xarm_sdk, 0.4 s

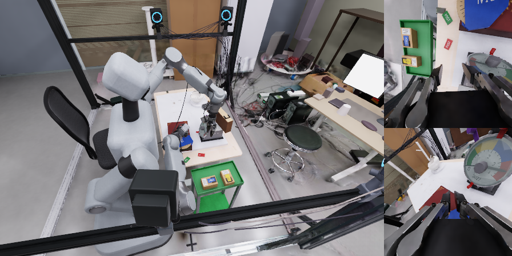R 312 263 134, 48 74 -47, 60 -67 -44, 13. L 453 147 157, -10 -17 -98, -18 97 -15, 47. Camera 126 -650 1070, 17 68 -71, 97 -23 1
right.set_servo_cartesian([312.3, 263.3, 133.8, -136.7, -50.2, 6.0])
right.set_gripper_position(113)
left.set_servo_cartesian([453.5, 146.9, 157.0, -171.5, -7.4, -170.7])
left.set_gripper_position(396)

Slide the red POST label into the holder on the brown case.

right.set_servo_cartesian([312.2, 263.4, 133.7, -136.6, -50.2, 6.0])
right.set_gripper_position(119)
left.set_servo_cartesian([414.5, 104.9, 56.3, -177.3, -1.3, -193.8])
left.set_gripper_position(372)
